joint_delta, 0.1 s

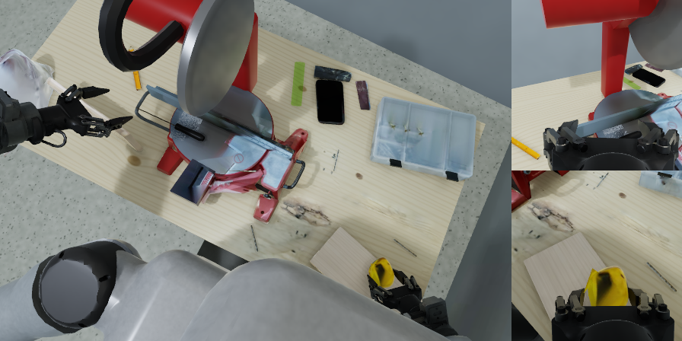R joints 22 -23 -101 136 48 -26 -6, 248 -265 69, 40 35 -85, 66 -75 0, 65. L joints 134 -49 -112 -122 -52 35 50, 293 452 308, 75 -32 -58, -38 -93 3, 89. Camera 100 19 1022, 25 13 -96, 44 -90 0

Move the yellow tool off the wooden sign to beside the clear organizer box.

R477513527499517506508477
